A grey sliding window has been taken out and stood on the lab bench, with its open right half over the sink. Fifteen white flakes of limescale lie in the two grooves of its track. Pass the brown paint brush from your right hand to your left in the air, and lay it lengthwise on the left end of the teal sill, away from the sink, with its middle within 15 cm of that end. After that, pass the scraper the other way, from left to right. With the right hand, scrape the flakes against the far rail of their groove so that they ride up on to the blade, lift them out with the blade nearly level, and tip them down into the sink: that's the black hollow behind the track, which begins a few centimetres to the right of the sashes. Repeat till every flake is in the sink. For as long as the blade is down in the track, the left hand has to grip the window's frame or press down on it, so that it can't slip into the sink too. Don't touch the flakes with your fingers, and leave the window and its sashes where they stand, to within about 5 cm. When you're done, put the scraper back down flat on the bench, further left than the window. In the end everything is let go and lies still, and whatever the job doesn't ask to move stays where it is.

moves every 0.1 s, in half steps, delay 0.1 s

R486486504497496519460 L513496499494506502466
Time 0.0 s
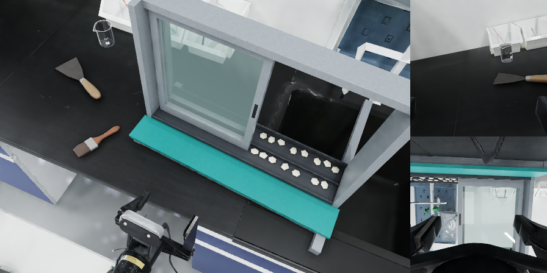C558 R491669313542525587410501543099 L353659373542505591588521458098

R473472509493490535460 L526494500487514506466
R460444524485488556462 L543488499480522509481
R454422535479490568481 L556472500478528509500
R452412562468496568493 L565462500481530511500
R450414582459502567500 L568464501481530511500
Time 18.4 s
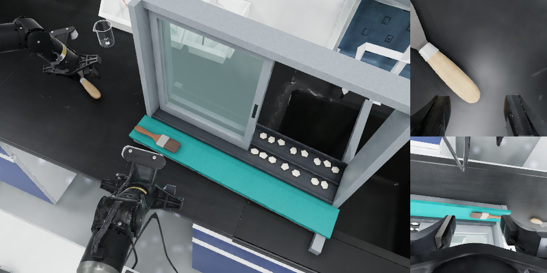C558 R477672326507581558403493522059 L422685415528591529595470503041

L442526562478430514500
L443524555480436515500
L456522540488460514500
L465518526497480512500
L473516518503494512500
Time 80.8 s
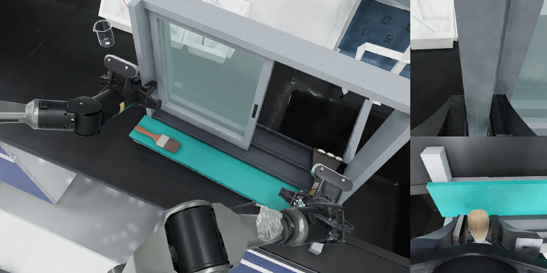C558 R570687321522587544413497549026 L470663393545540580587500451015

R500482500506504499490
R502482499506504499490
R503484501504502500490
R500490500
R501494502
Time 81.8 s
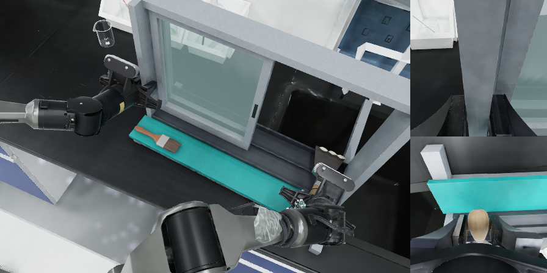C558 R570685321522586545414495550026 L470663393545540580587500451015

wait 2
R487500506
R473500509497500503490
R468488522496500502490
R469478535495500498490
R476474545495498498490
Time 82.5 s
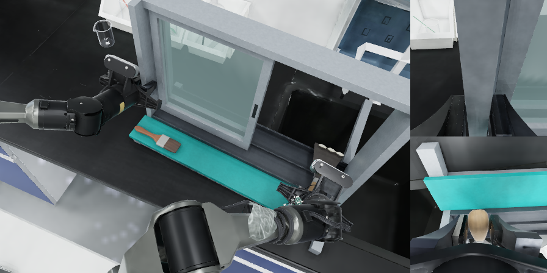C558 R567682323523586545414496551026 L470663393545540580587500451015

R487474551495498498490
R500482550490498498490
R509488546486498497490
R507492536476498495490
R505490526466500493490
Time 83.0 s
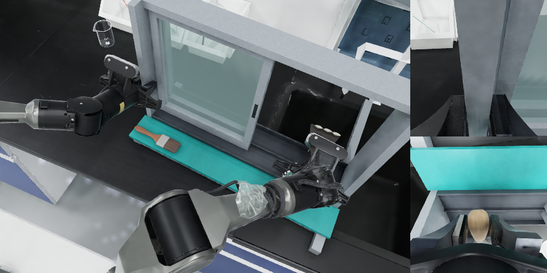C558 R566675333524588542413500550026 L470663393545540580587500451015

R503484518463502490490
R506478513461504486490
R504480509461504484490
R504484509461502484490
R503494507464502487490
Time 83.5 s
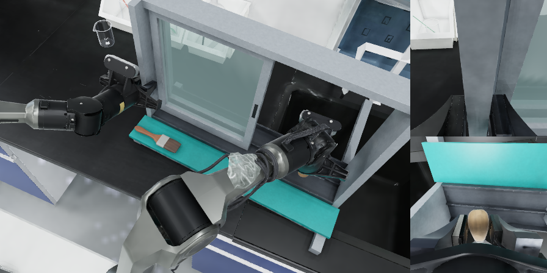C558 R565670337528594521414515549026 L470663393545540580587500451015

R501504506467500490490
R504508500476500491490
R510508498483498492490
R507510482498498494490
R501516467507498497490
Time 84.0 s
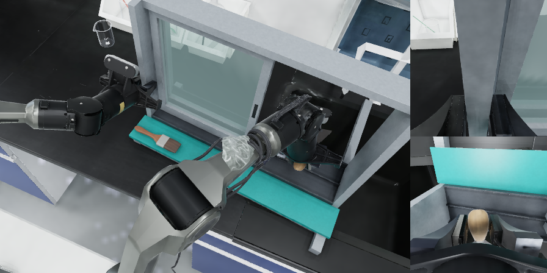C558 R563670339529595508414523546026 L470663393545540580587500451015

R491524447519496498490
R487522440528496499490
R470520435528496499490
R455520435526498500490
R436520436522498501490
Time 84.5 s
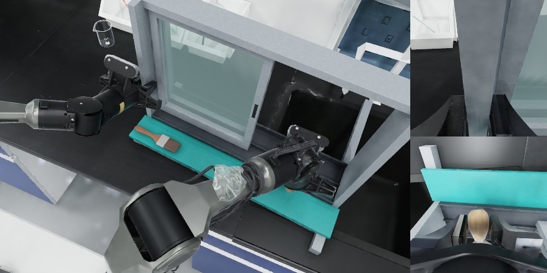C558 R556674328524594523414511549026 L470663393545540580587500451015

R424520439519498503490
R416522440517500504490
R412524442516500506490
R405528460513500505490
R399530478511500504490
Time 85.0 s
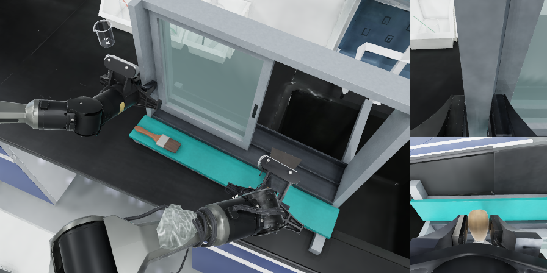C558 R537675315521591537414499550026 L470663393545540580587500451015

R396532506508500503490
R395532525505500502490
R395532540503502503490
R398532542503504503490
R415532534
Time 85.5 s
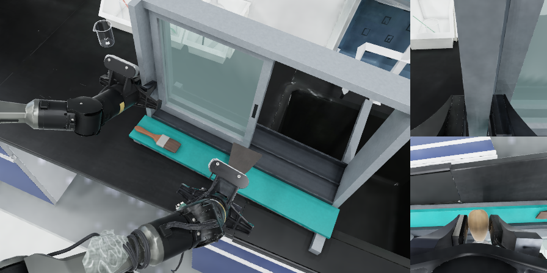C558 R516676317520587544413495549026 L470663393545540580587500451015

R430530530497504499490
R465526519
R494522511
R511520506496500495490
R513520505496498495490
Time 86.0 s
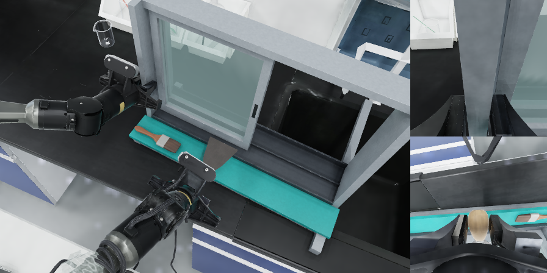C558 R500678322520587545415493552026 L470663393545540580587500451015

R513520505496496495490
R513518505494496496490
R511518504494498496490
R507514501
R504508500
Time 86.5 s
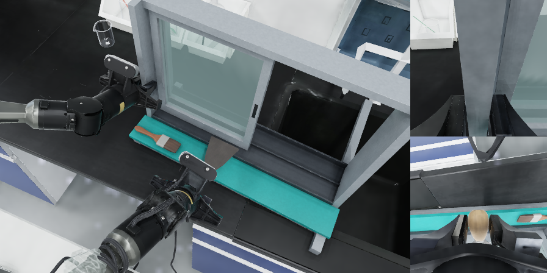C558 R502679323521586546414494551026 L470663393545540580587500451015

hold
hold
hold
hold
R500500500 L500500500500500500540
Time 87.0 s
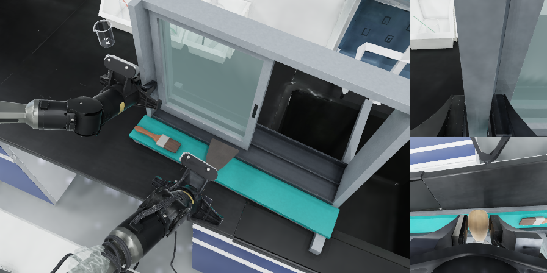C558 R502680322522587544414496551026 L470663393545540580587500451015

L500500500500500500540
L489490479500500500532
L476480458500500500512
R475498524500480500490 L442462457499502503500
R452496546498462501490 L420452460496504506500
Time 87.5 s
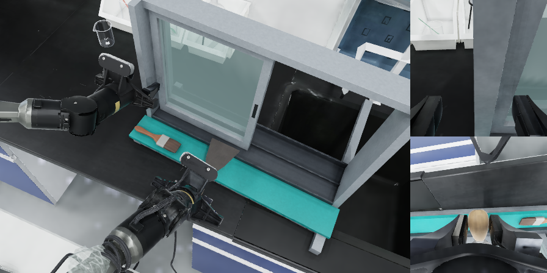C558 R502680323521587544414496550026 L466659391545539580588499452055

R419494565499440498490 L397452492495506509500
R395492571502430499490 L383458517493508509500
R376492566503424501490 L377476527491510510500
R370490562503422501490 L372490527491510510500
R365488566504424500490 L371502514493512509500
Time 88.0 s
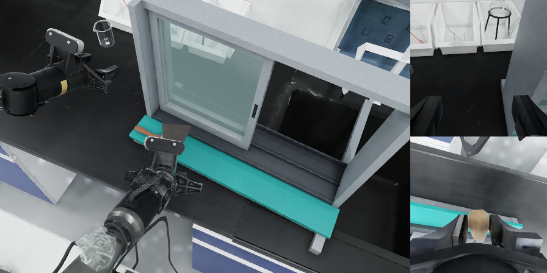C558 R483681335501588547400497508026 L442644391546541579586500449055

R364486569504426500490 L373512504492514508500
R369488580503432503490 L374526491492514508500
R374488587503438503490 L377536483492514508500
R379496593503448503490 L382552472492514506500
R382502596503454503490 L385562465492516506500
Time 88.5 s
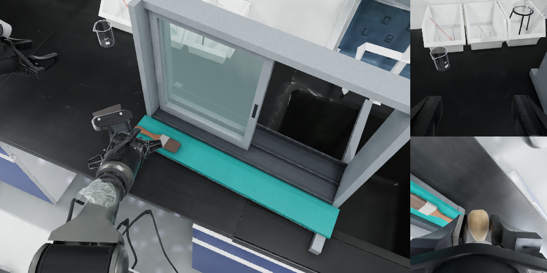C558 R457682351479589541409498458026 L410638392549541577584501446055

R386514595502460506490 L392576455493516503500
R390518593502462506490 L399586447494516502500
R399524585502468506490 L421590447494514501500
R404526576505474507490 L439590450492514501500
R429528552505482507490 L480572467490512502500
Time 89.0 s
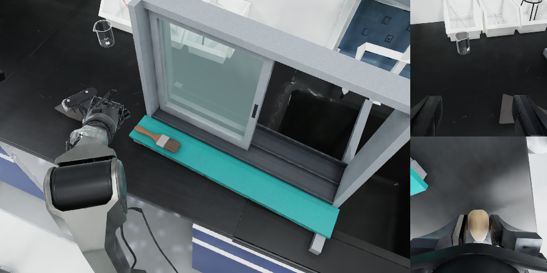C558 R437691369469590532423497436026 L383645385553538576582502443055

R450526535505488507490 L509554481488512503500
R471514519506494508490 L527542491486510502500
R482502510508498508490 L530538494486510502500
R486488504508498508490 L531540496484510503500
R490486498505498507490 L533540495484508503500
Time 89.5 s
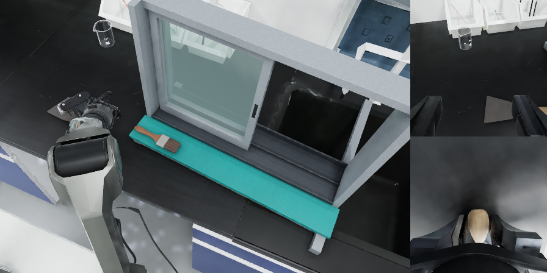C558 R428704377467590529429496430026 L377649381554536576581503441055

R492486491 L526534495486508504500
R494484487 L519528498490504502500
R494484485 L514520498494504502500
R496486485 L506512499
R496486485 L503504501
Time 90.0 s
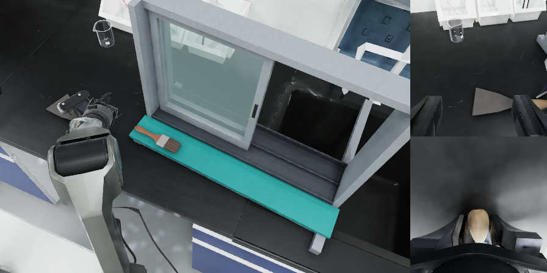C558 R428704379465588532429498430026 L380652380557540572579499438055

R496484485
R496486486
R496486486
R496486491
R496488495
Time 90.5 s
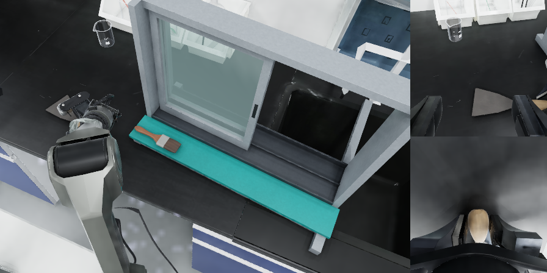C558 R428704377465588532429497430026 L381653380557540572578499438055

R496488502
R498488505
R499488507
R499490507
R499492509
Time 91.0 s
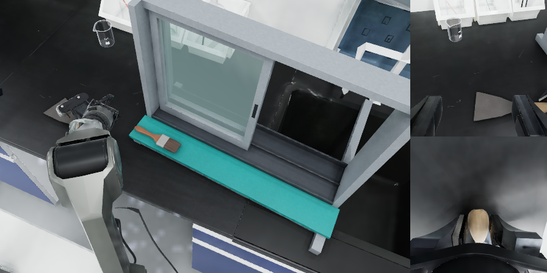C558 R427704376464589529430495429026 L381653380557540572578500438055

R501492508
R501494508
R501494506
R501496506
R501496506
R501498506
R502498504
hold
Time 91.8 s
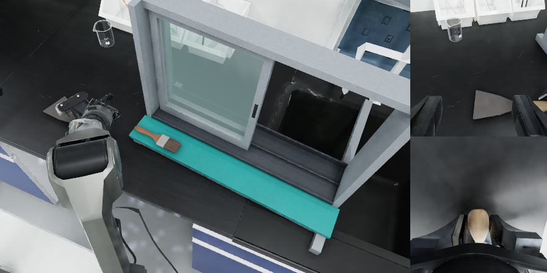C558 R427703376464588530430496429026 L381653380557540572578500438055

R501500502500500500531
R500500500500500500531
R503480497500500500525
R508462492497500499505
R512436488
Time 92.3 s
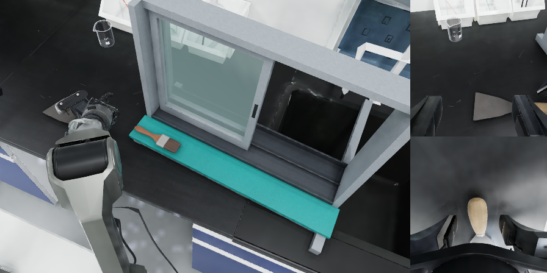C558 R427700377463588532429496429056 L381653380557540572578500438055

R516420482
R519418479
R519422479
R514456483
R510486487
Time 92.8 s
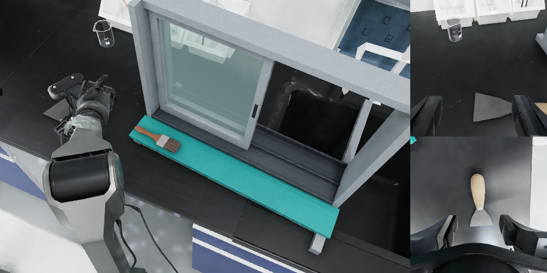C558 R429683375463587532430496429056 L381653380557540572578500438055

R508506492
R507510495
R505510496
R505510496
R503508497
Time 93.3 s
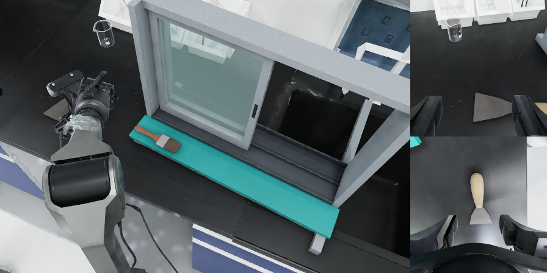C558 R430681374463588531430496429056 L381653380557540572578500438055

R504508498
R502506499
R502506499
R500506500
R500506500
R500504500
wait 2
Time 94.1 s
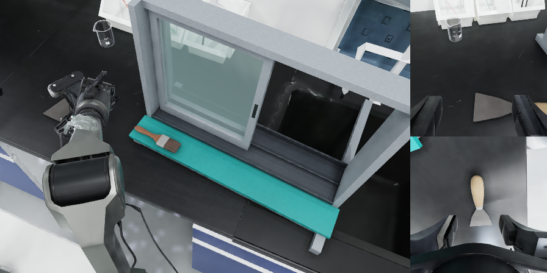C558 R430682374464588530430496429056 L381653380557540572578500438055

hold
hold
hold
hold
hold
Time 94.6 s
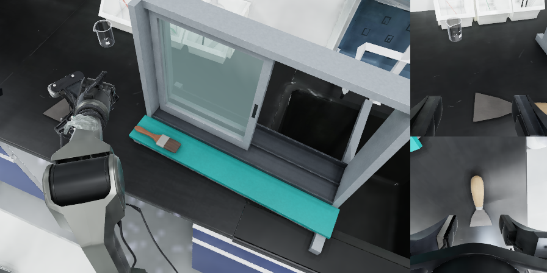C558 R430682374464588530430496429056 L381653380557540572578500438055

hold
hold
hold
hold
hold
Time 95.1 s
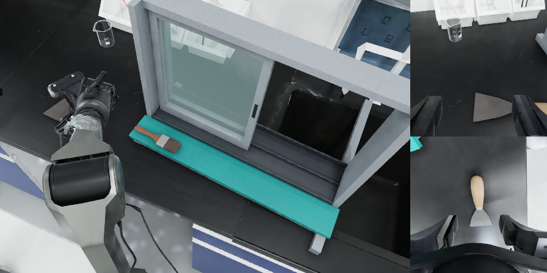C558 R430682374464588530430496429056 L381653380557540572578500438055

done
